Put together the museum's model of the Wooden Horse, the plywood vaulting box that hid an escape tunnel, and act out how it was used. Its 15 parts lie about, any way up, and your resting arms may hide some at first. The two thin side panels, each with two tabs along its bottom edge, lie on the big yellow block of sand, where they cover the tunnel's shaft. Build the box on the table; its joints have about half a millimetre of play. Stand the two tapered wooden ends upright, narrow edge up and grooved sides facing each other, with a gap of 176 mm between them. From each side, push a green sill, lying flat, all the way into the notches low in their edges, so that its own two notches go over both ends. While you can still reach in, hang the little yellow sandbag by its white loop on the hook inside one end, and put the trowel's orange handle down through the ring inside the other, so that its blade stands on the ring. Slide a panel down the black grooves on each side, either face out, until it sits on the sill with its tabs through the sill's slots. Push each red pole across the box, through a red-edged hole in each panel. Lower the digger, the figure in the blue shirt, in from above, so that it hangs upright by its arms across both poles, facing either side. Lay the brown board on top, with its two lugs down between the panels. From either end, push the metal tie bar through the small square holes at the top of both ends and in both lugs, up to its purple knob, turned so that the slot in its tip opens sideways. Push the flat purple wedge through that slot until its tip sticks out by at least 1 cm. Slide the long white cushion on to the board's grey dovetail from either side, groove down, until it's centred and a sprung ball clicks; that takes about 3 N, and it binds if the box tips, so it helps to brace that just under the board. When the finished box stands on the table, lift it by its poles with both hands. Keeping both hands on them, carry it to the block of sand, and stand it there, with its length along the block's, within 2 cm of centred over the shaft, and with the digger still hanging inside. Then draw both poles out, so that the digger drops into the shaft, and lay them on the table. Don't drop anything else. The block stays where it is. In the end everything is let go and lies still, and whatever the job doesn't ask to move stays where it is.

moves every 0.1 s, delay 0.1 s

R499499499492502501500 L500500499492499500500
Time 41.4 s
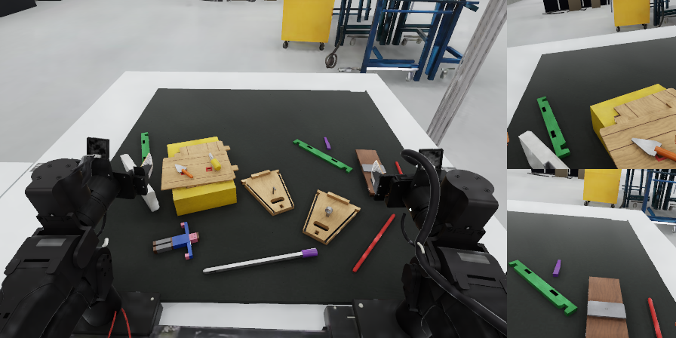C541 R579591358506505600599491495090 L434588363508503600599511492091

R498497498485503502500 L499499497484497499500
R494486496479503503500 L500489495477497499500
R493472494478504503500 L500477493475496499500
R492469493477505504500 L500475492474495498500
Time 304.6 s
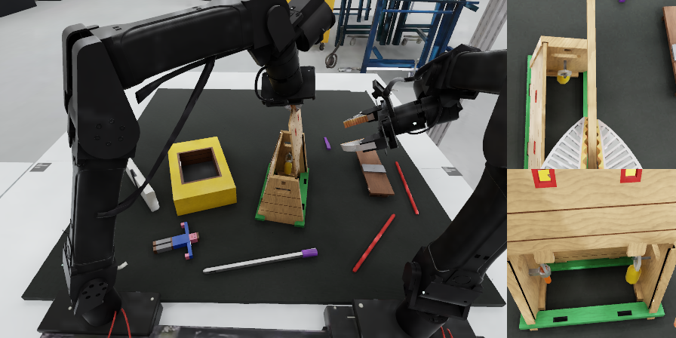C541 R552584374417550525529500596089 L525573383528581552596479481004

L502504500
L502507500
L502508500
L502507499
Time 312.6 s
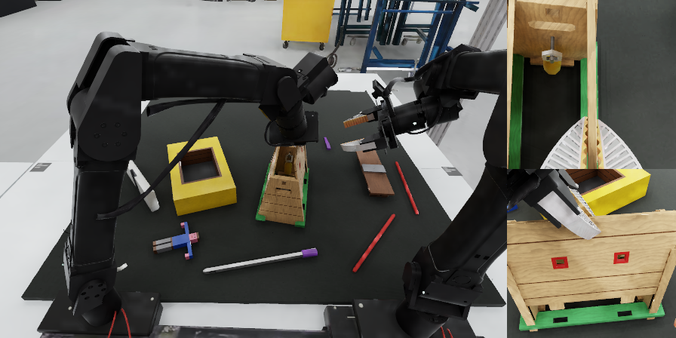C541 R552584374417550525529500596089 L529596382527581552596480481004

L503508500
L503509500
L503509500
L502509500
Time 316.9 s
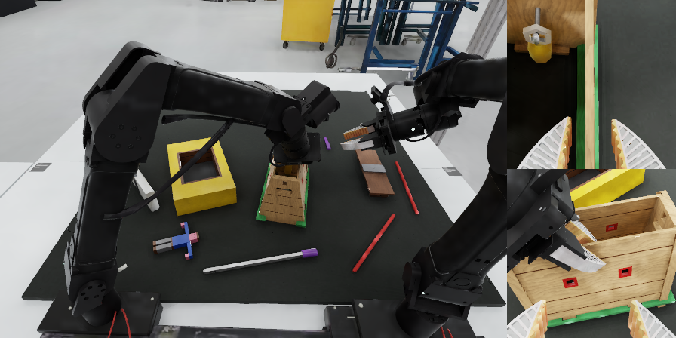C541 R552588371420552529538508592037 L532609381527582551596479482022

R509512486485526494500 L486467484
R510515487484526494500 L485463484
R509517486484526494500 L485460487
R508517485484526494500 L485457492502499500500
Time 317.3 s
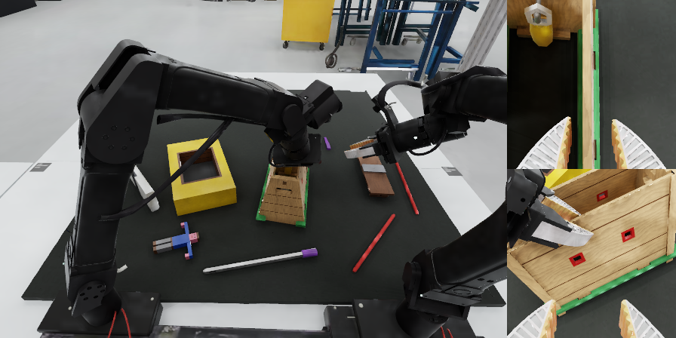C541 R554591366430561537559519578032 L531606377526583549596481481022

R508516484484527494500 L485456495
R509516484484527494500 L487447498
R510517484484528494500 L491435501503499498500
R511518484484528494500 L493436502504499497500
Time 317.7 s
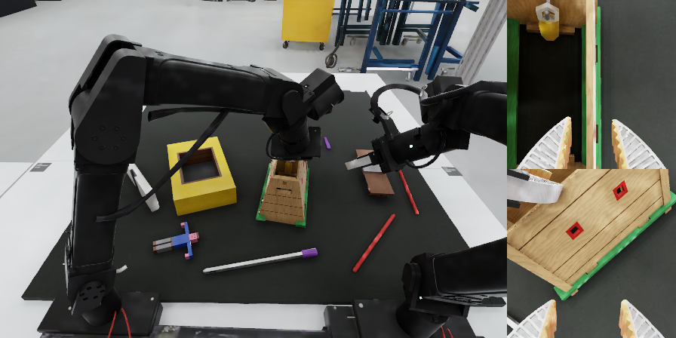C541 R555595360442570541575528559032 L530600375525584548597482482022

R511518484484528493500 L493443502504499497500
R512517483485528493500 L490459500503499498500
R512518482484528493500 L489470499503499499500
R513519479483529493500 L489476499503500499500
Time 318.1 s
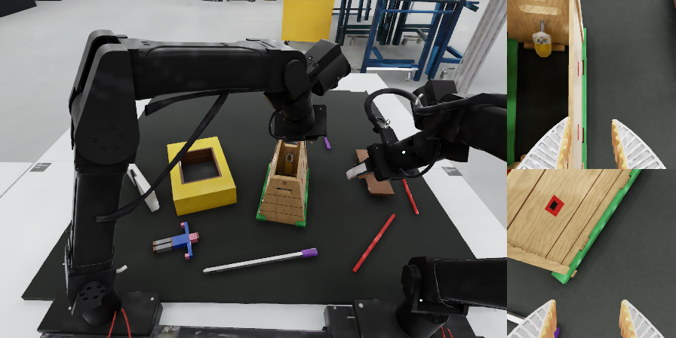C541 R556599355454579541588532536032 L531590376527583549596480482022

R513520478483529493500 L490476500503500499500
R514520477483529493500 L491475501504500498500
R515519477484530493500 L491475501504500498500
R516518478484530492500 L493475501504500498500
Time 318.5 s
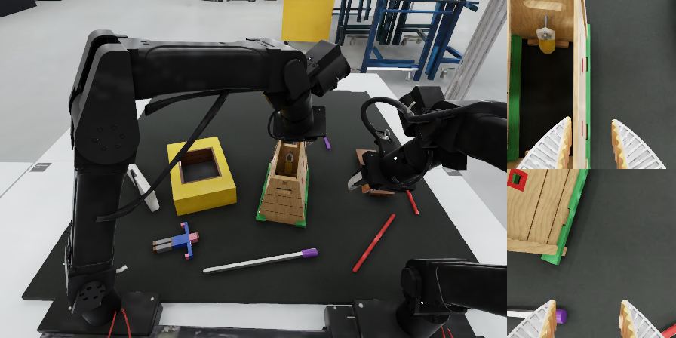C541 R557604350467587537594532510032 L530590375526584549596481482022

R516519477484529492500 L494478502504500498500
R516518477484529492500 L496486503503500499500
R516519476484529491500 L498496503
R515519475484529491500 L500501502
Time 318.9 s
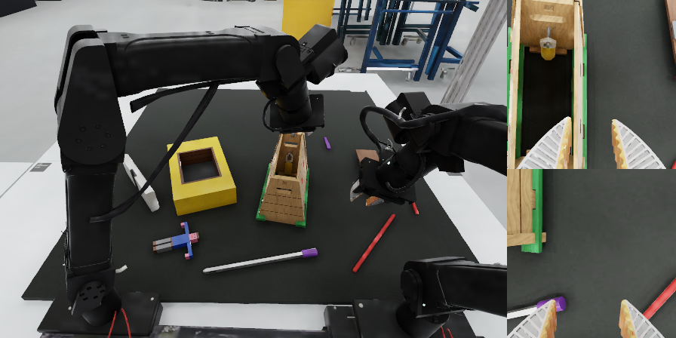C541 R558607345478593530594528483032 L529583375528581551596478482022

R516521475483528491500 L500502501
R516520475483528491500 L501502502
R516519476484527490500 L501502501
R514518476485524490500 L501502501
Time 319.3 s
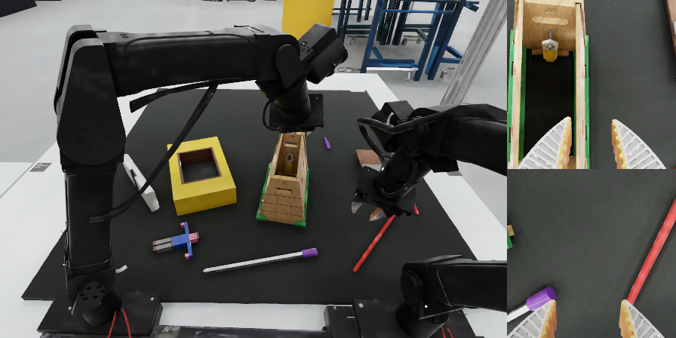C541 R560612340487597518588520457032 L529583375528581551596479481022

R514517477486523490500 L501503500
R514516480488520491500 L501503501
R514515483490518491500 L501503500
R513519486492513492500 L501503500
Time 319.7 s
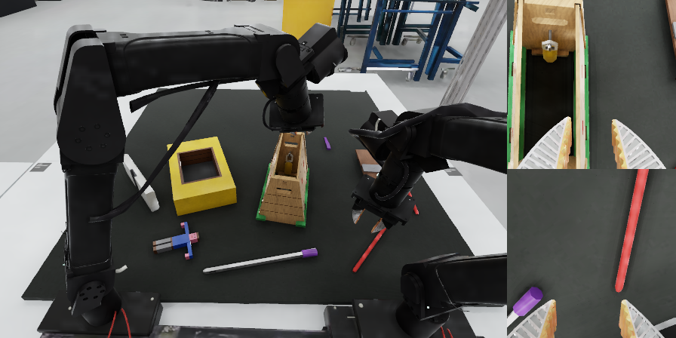C541 R560616335492599508578511439032 L529583375528581552596479481022

R511522489494509493500 L501503500
R510519492497506493500 L501503501
R509516498500504494500 L501503500
R508514501502502494500 L501503500
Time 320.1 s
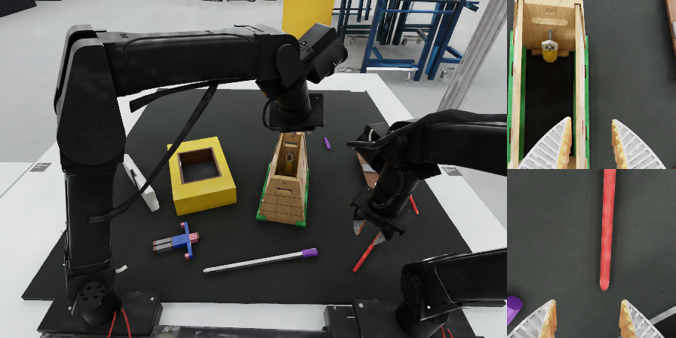C541 R561621332494600501573505432032 L529583375528581552596479481022

R508515500502501494500 L501502500
R509515499501501494500 L501502501
R509513500501500494500 L501502500
R509512499501500494500 L501502500
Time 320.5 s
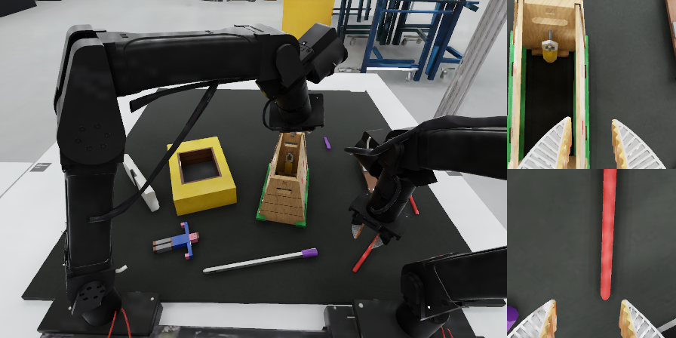C541 R561625332494600501573505431032 L529583375528581552596479481022

R509511497500500494500 L501502500
R510511496500500493500 L501502501
R510508496500500494500 L501502501
R509506497500500494500 L501502500
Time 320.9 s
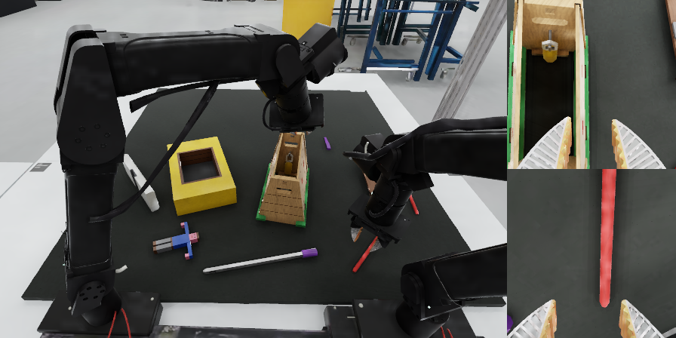C541 R562627332494600500573504431032 L529583375528581552596479481022

R509504498501500494500 L501502500
R509504498501500494500 L501502500
R509504497501500494500
R509504497500500494500
R508503498500500494500
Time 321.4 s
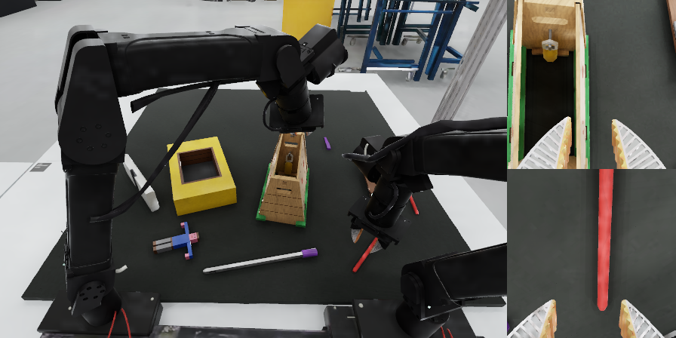C541 R562628332496600500573503431032 L529583375528581551596479481022

R506501500501500496500
R503501499
R502501499
hold
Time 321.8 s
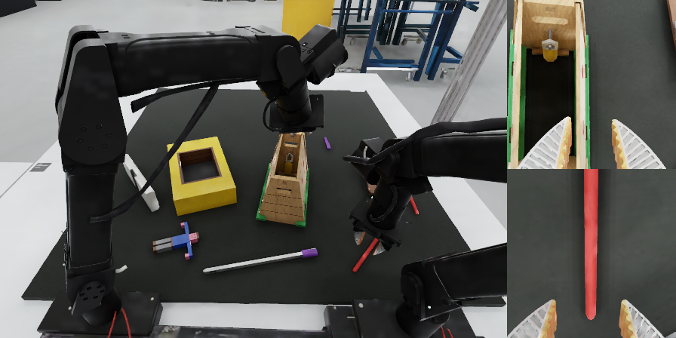C541 R564629331500600500573500432032 L529583375528581551596479481022

hold
hold
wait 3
R499505503502501501500
R498511505
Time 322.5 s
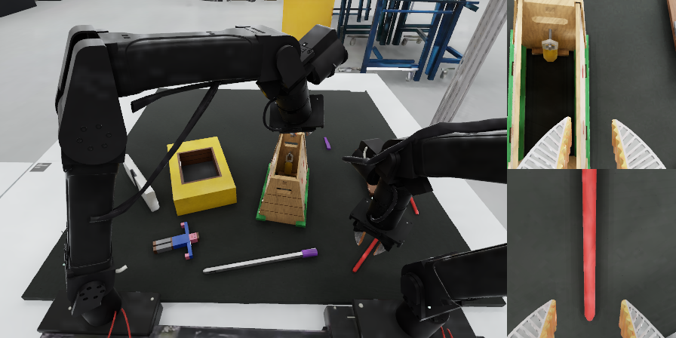C541 R564629331500600501573500431032 L529583375528581551596479481022

R498517505
R498519505
R498518504
R499516503
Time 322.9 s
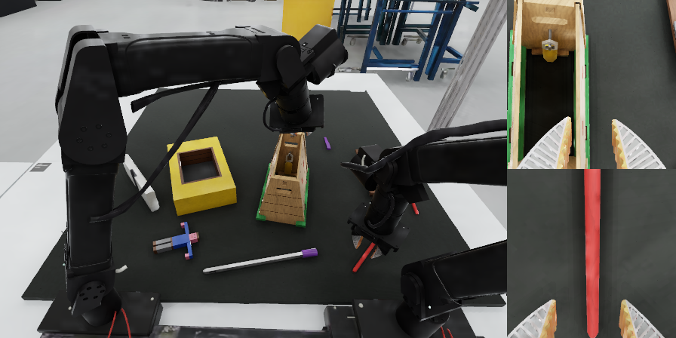C541 R564633332500600502572501431032 L529583375528581551596479481022

R499513503
R499512501
R499512501
R499509500
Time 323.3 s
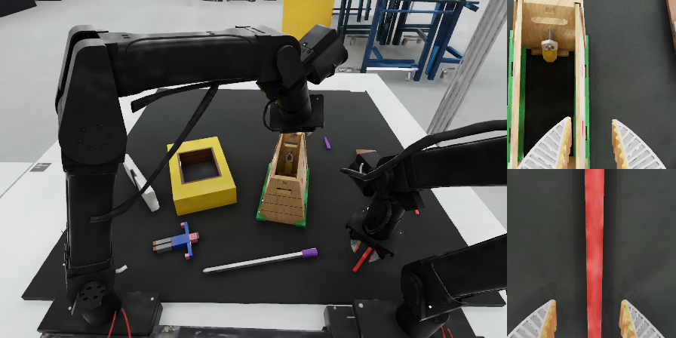C541 R564637332500600503572502431032 L529583375528581551596479481022

R500509498
R500508496497500500500
R500507496497500500500
R500505498
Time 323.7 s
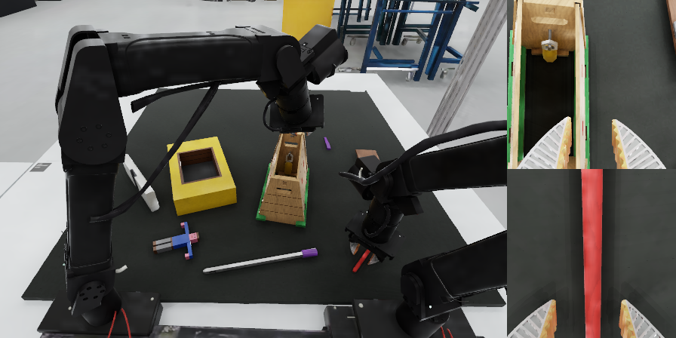C541 R564639332500600503572502431032 L529583375528581551596479481022

R500503498
R500503498
R500503497
R500503497
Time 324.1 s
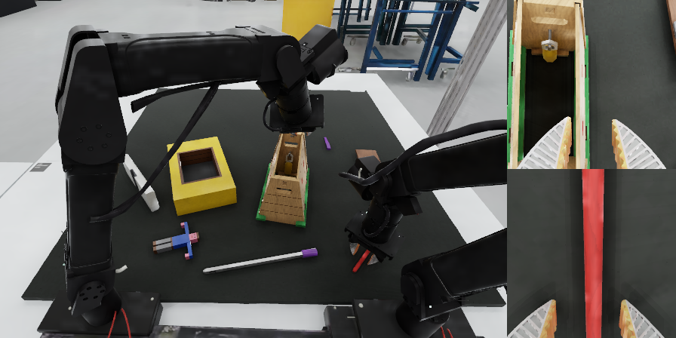C541 R564639332500600503572502431032 L529583375528581551596479481022

R500503497
R500502498
hold
hold
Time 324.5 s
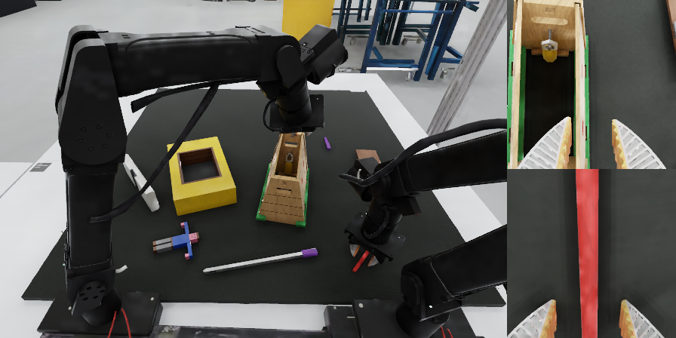C541 R564640331500600501572501431032 L529583375528581551596479481022

hold
R499500499499500500468
R499500499499500500468
R499500500500500500487
R499500500499500500494
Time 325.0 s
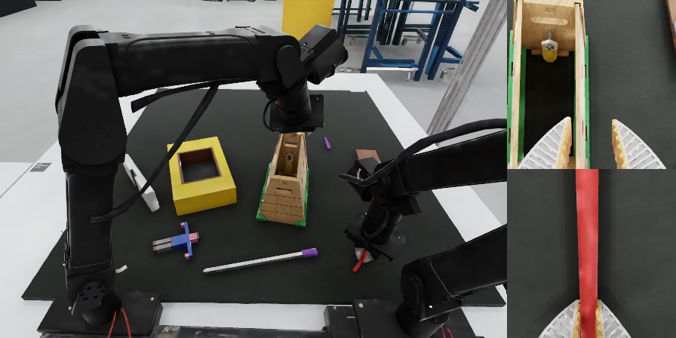C541 R564640331500600501572500431007 L529583375528581551596479481022

R499500500500500501494
R499500500500500500494
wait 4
R500490495497500500494 L500500500500500500540
R502480490495500499494 L500500500500500500540
R502467491496499499494 L500499501501499500540
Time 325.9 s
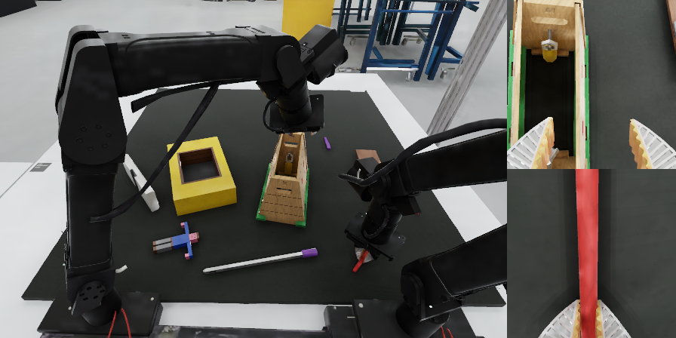C541 R564640331500600501572500431007 L529583375528581551596479481041

R501456496 L501498503501499500529
R502456505501493500494 L502499497507500502520
R505461507501488499494 L503500491512501504506
R510472509500481498494 L504505481517503507500
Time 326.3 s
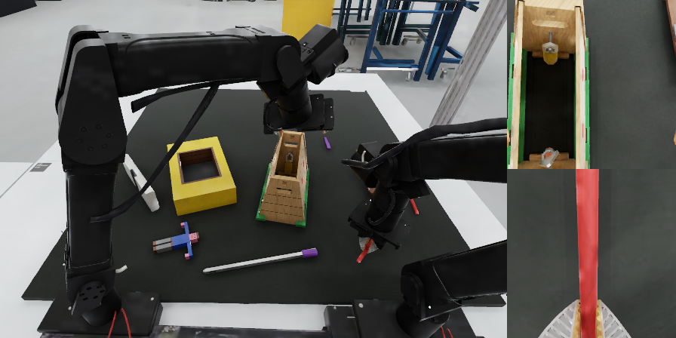C541 R564630332501600500574500432007 L529583376527580553596480481090

R515479513501475496494 L502505471520505509500
R518484517502471495494 L500496470524506508500
R519487519502468494494 L499485472526506506500
R520488521502467494494 L499481474527506506500
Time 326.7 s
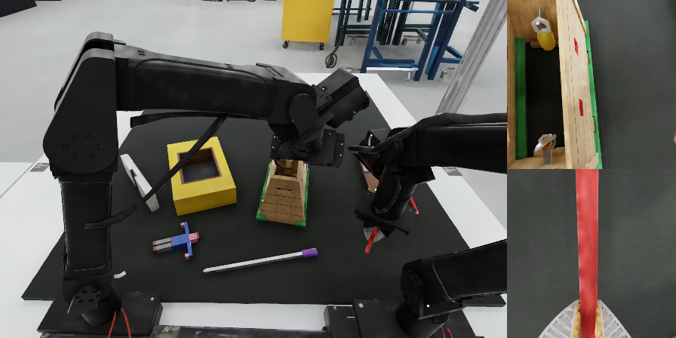C541 R567625335502600501585499448007 L532592365522575562596495471090

R521487523503467494494 L499483475527506506500
R521486525504466493494 L498488474527505508500
R520486527505466493494 L497490474527505508500
R520487529506466493494 L498488474527505508500
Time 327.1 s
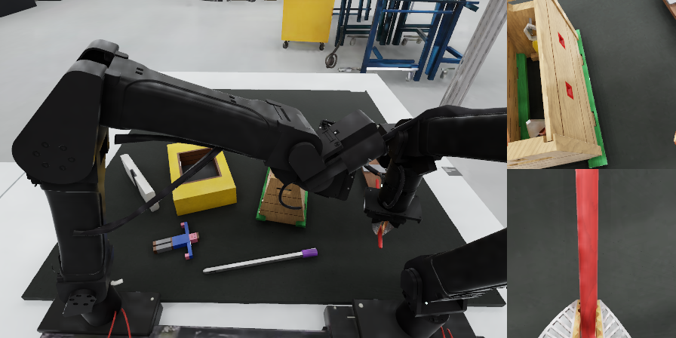C541 R572624339504600501596496474007 L535594353523561575592511463090

R521487530506467494494 L498489473526505508500
R521486531506467494494 L498490473526504508500
R521486532506467493494 L498494472526504509500
R520486533507466493494 L497500474524504511500
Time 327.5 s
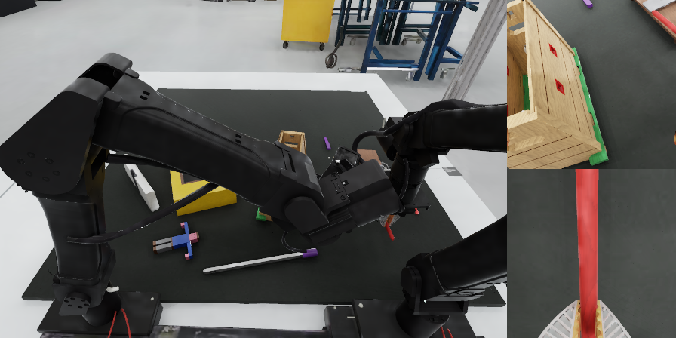C541 R577623344506600504600493502007 L537593342527545585587526459090

R520486532507466494494 L497505475523503512500
R521486532507466494494 L495508482518502511500
R521485533507467494494 L494508487514501510500
R520485533507467494494 L493504495510500507500
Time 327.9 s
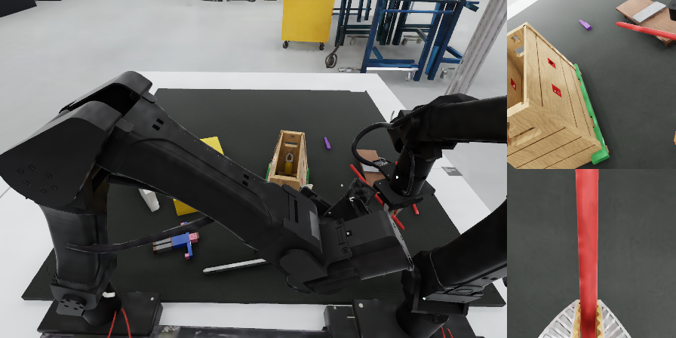C541 R582622349508599508595490531007 L538595333530532590582540459090

R519485533507467494494 L493502499507499506500
R517485530507467494494 L492503501506499505500
R515486528507467494494 L492504501505499505500
R509486523507467495494 L492505500504499505500
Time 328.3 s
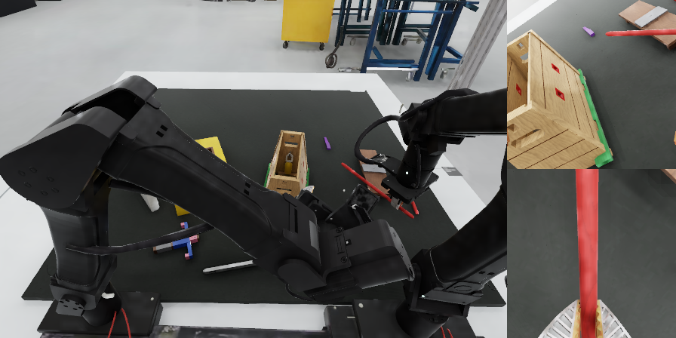C541 R587621355509599512582486556007 L538595333530528591582542460090

R504487520507467495494 L493504500504499505500
R498487517507467496494 L494504500503499505500
R495487514507467496494 L495504500502500504500
R493487512507467496494 L497503500501500503500
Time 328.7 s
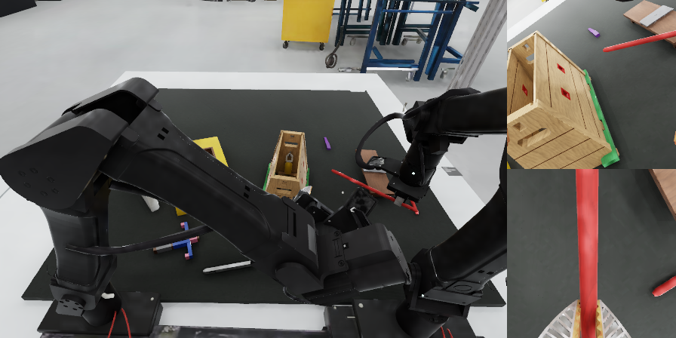C541 R588621357509599515562483577007 L537595333528526592581545462090

R492487509507467497494 L498502500
R491488507507469497494
R489491505506471497494
R487491506506477498494
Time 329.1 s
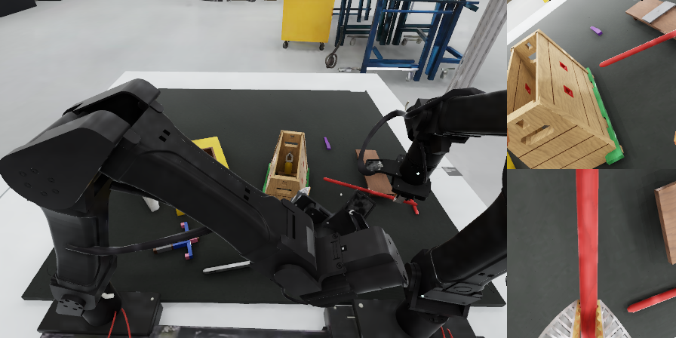C541 R588620358508598519538480590007 L537596333528526592580547463090

R484491509506482498494
R483490511506488500494
R484491510505492500494
R487491510505496501494
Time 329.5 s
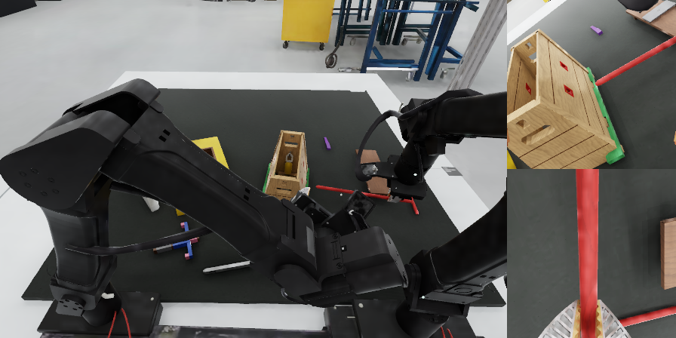C541 R584619358506598520524479595007 L536596333528526592580547463090

R488491510505497501494
R491491510505499501494
R491490510505499501494
R491490511505499501494
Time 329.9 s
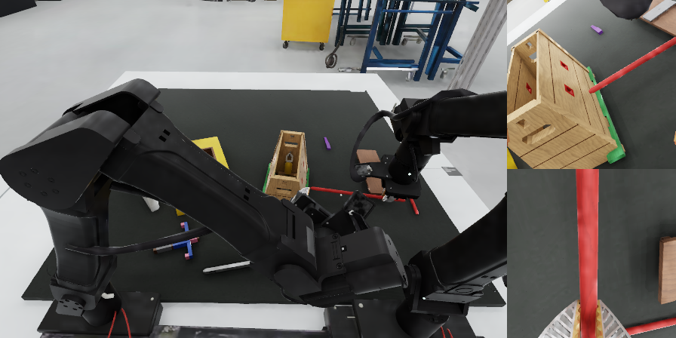C541 R581619359505598521520479596007 L536596333528526592579548463090

R493490511505499500494
R495490511505499500494
R498490510505500500494
R499490510505500500494
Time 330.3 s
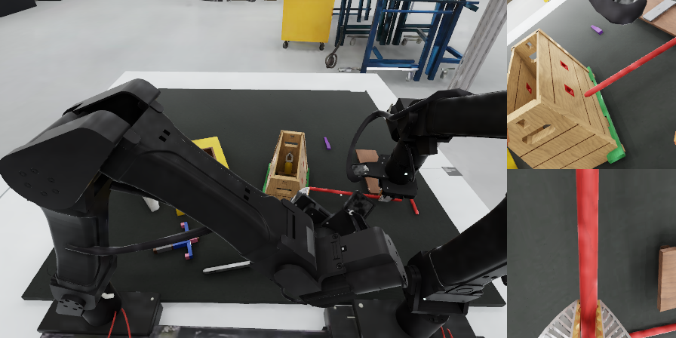C541 R579619359505598521519479596007 L536596333528526592579548463090

R499490510505500500494
R499490510505500500494
R499491510505500500494
R499491509505500500494
R499492507504500500494
R500494504
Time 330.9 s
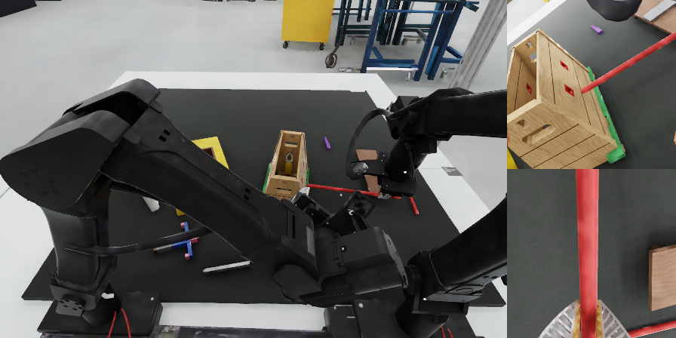C541 R579619360505597523520477595007 L536596333528526592579548463090

R500496502
R500498501
hold
hold
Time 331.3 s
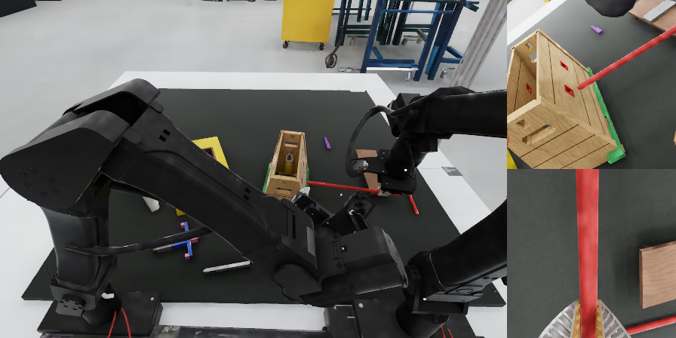C541 R579617361505597525520475595007 L536596333528526592580548463090

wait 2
R499500500
R497499501
R495499502
R494499503
R496499503
R498500502
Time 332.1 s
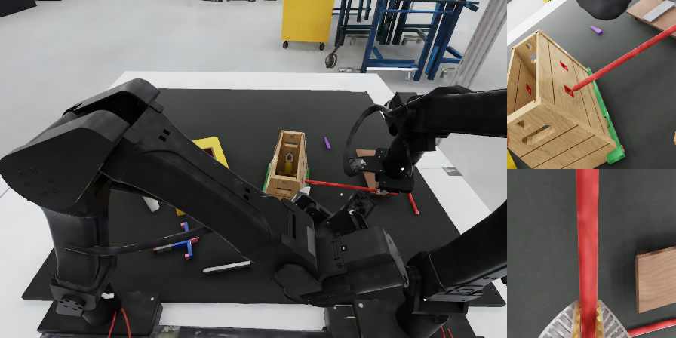C541 R577617362504596526519474595007 L536596333528526592580548463090

hold
R500503499
R500503499
R500503499
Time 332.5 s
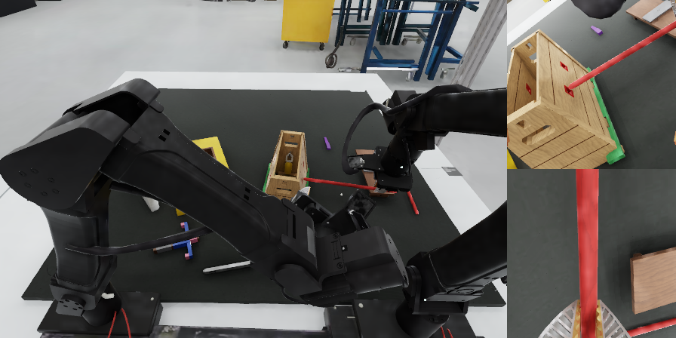C541 R577616363504596527520473594007 L536596333528526592580548463090

R501503499
R501503499
R501503499
R501503498
R501502498
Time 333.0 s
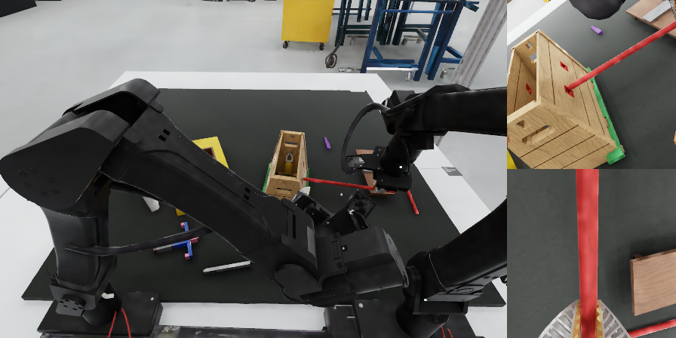C541 R576616363504596526520474594007 L536596333528526592580548463090

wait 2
R499501500
R497501500
R494501501
R493501501500501500494
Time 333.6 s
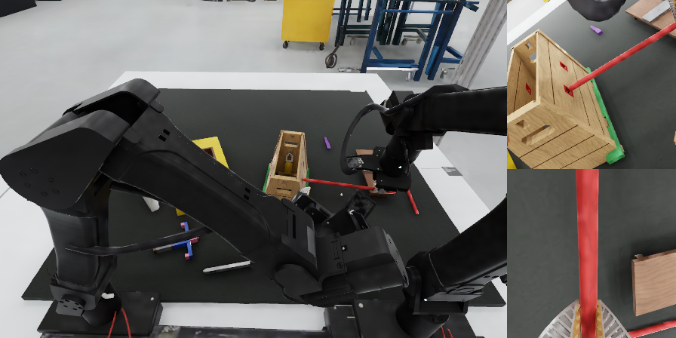C541 R576617363504597526520474595007 L536596333528526592580548463090

R493501501
R493500502
R494500502
R495500502
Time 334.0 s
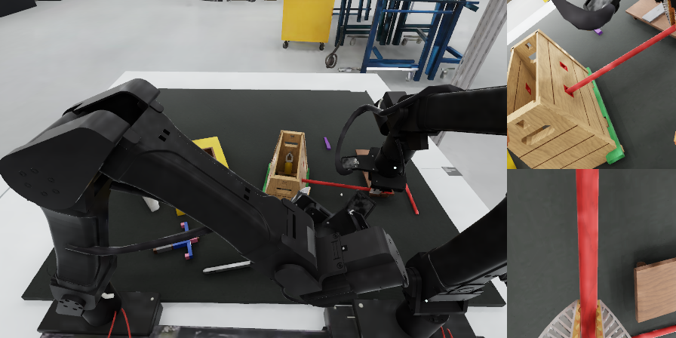C541 R574617363505597525520474595007 L536596333528526592580548463090

R497500501
hold
hold
hold
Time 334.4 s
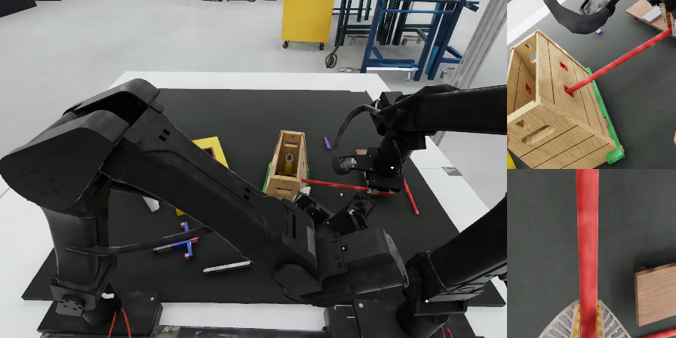C541 R573617363505597525520474594007 L536596333528526592580548463090

hold
R495499502
R491499503
R486499504
R483500505
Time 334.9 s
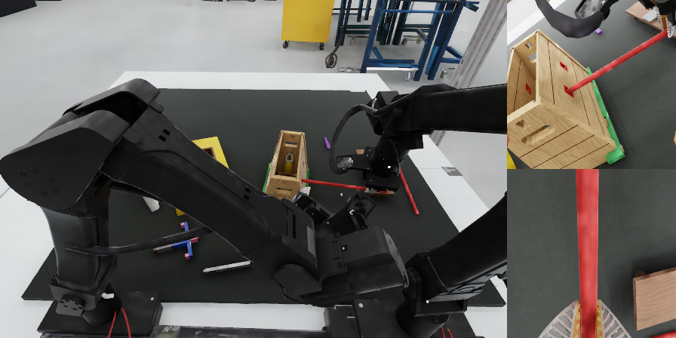C541 R571617364505597525520474595007 L536596333528526592580548463090

R482500504
R483500504
R488500503
R491500502
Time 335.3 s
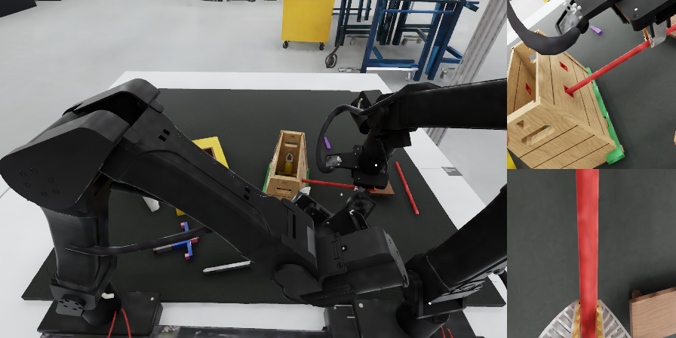C541 R566617365505597526519474595007 L536596333528526592580548463090

R493500502
R492500502
R492500503
R495500502
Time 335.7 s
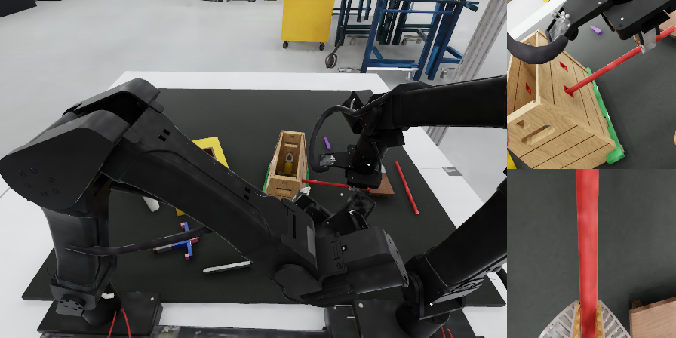C541 R562617365505597525520474595007 L536596333528526592580548463090

R495500502
R495500502
R496500502
R498500501
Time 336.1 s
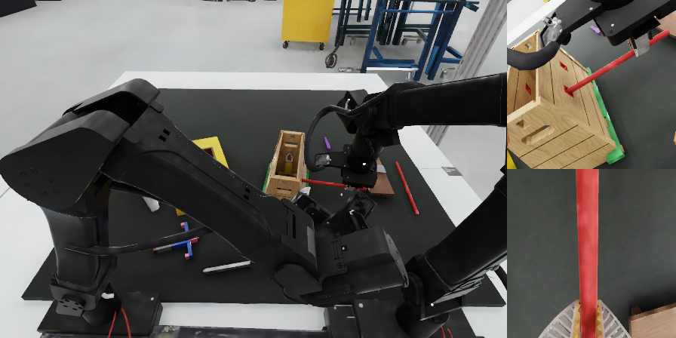C541 R560617366505597526520474595007 L536596333528526592580548463090

hold
hold
R498499501
R495499502
R492499503
